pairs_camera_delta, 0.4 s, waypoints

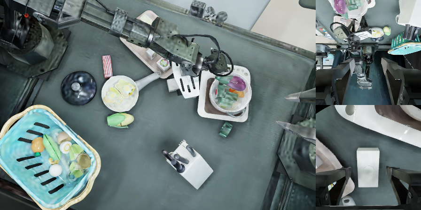R 70 -72 749, 2 18 98, 20 96 -18, 58. L 254 12 472, -76 -20 62, -37 92 -15, 46. Camera 757, -1 -18 -98

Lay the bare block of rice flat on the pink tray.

R: position x=-2 y=+1 z=+7 rotation rx=+0.1 ry=-0.9 rz=+0.2 grip=+1 | L: position x=-4 y=-1 z=+14 rotation rx=-1.6 ry=+2.3 rz=-0.2 grip=+1
